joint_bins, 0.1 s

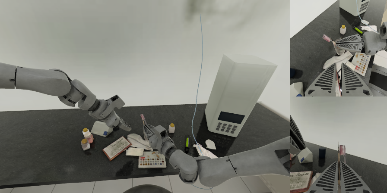R joints -15 -47 -116 -106 48 24 -48, 420 30 125, 85 50 -18, 52 -84 12, 4. L joints -51 68 140 -122 -81 31 -9, 358 125 172, 31 -48 -82, -84 -54 0, 15. Base. Camera -116 26 650, 86 1 -50, 2 -100 1

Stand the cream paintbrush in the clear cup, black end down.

128 128 128 128 128 128 128 3 128 128 128 128 128 128 128 32 128 128 128
